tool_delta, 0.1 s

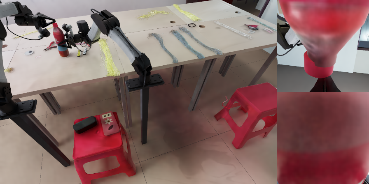R -522 501 928, -94 5 -34, -34 0 94, 59. L -516 367 936, 99 8 13, -13 4 99, 0. Camera 597, -1 73 68, 100 2 0

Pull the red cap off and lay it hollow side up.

R471494499502495511460 L467496495499501504500
